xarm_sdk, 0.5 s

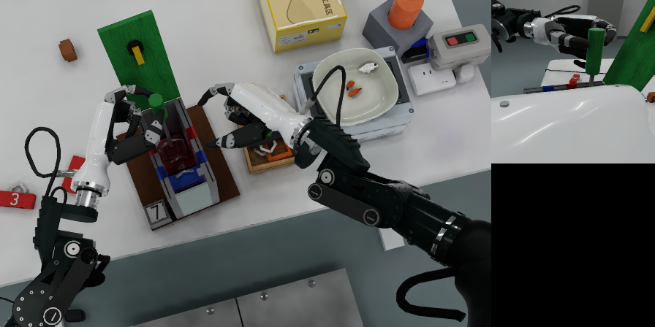R 502 -41 201, 3 98 -17, 100 -3 0, 63, tips -27 113 162, -28 192 176, -33 125 126, -53 131 115, -72 137 105. L 534 25 249, 22 -97 11, 97 22 4, 20, tips 29 121 194, 31 179 204, 39 130 153, 60 135 147, 81 139 140. Camera 155 -14 1118, 28 -7 -96, -25 -97 0
right.set_servo_cartesian([501.9, -41.1, 201.2, 179.4, -80.0, 88.9])
right.set_gripper_position(567)
right.move_thumb(-27.5, 112.9, 162.4)
right.move_index(-28.3, 192.0, 175.8)
right.move_middle(-33.5, 125.4, 125.8)
right.move_ring(-52.8, 130.8, 114.9)
right.move_little(-72.5, 136.9, 105.3)
left.set_servo_cartesian([533.9, 25.1, 249.3, 20.3, 83.1, -56.9])
left.set_gripper_position(182)
left.move_thumb(29.2, 121.2, 193.6)
left.move_index(31.2, 178.8, 204.1)
left.move_middle(38.5, 130.1, 152.8)
left.move_ring(60.2, 135.3, 146.8)
left.move_little(81.4, 139.3, 140.3)

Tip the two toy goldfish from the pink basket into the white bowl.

right.set_servo_cartesian([501.9, -41.2, 201.1, 179.3, -79.9, 89.0])
right.set_gripper_position(613)
right.move_thumb(-27.4, 113.6, 162.2)
right.move_index(-28.4, 191.8, 175.8)
left.set_servo_cartesian([520.9, 22.6, 241.4, 18.1, 83.2, -59.2])
left.set_gripper_position(0)
left.move_thumb(29.0, 120.6, 193.7)
left.move_index(31.2, 178.3, 204.0)
